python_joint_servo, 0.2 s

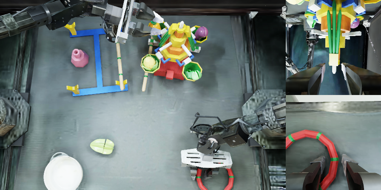R joints 16 4 49 53 37 67, -191 -211 17, -50 2 -86, 5 100 0, 29. L joints 39 16 6 -89 44 -77, 224 -67 255, -15 -95 -28, 99 -15 -3, 28. Camera -151 -21 908, 26 0 -97, 0 -100 0
right.servo_j([0.284, 0.071, 0.855, 0.921, 0.640, 1.162])
right.gripper.move(0.029)
left.servo_j([0.674, 0.286, 0.108, -1.552, 0.767, -1.335])
left.gripper.move(0.028)

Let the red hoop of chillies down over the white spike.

right.gripper.move(0.028)
left.servo_j([0.681, 0.275, 0.108, -1.553, 0.770, -1.330])
